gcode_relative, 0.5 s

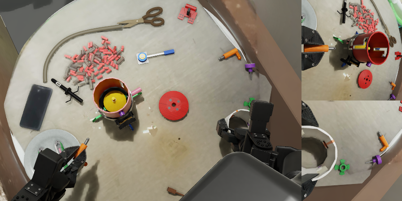R 127 -275 71, 34 -35 -87, -71 -70 0, 92. L 335 144 154, 26 -59 -77, -92 -40 0, 16. Camera 182 20 1005, 17 -13 -98, -61 -79 0

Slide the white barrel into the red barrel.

T1 G91 G1 X34.1 Y42.2 Z22.7 A0.7 B-0.1 C10.8 S51.3
T2 G91 G1 X0.0 Y0.0 Z0.0 A0.0 B0.0 C0.0 S0.0
